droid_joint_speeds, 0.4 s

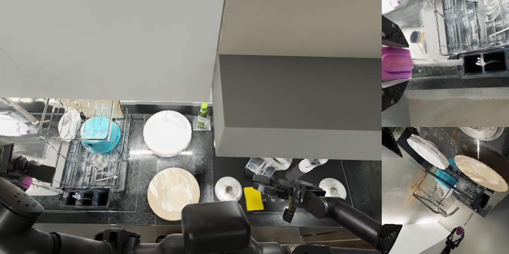R joints -97 -94 141 -113 80 0 -54, 294 -211 215, 31 95 -8, -52 24 82, 98. L joints 2 151 -49 -99 26 -28 -36, 265 647 338, 0 28 -96, -99 14 4, 53. Camera 36 54 1279, 43 -1 -90, -1 -100 1

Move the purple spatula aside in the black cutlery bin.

[0.00, 0.00, 0.00, 0.00, 0.00, 0.00, 0.00, 0.05, 0.17, -0.12, 0.07, -0.20, -0.06, 0.34, 0.20, 0.89]
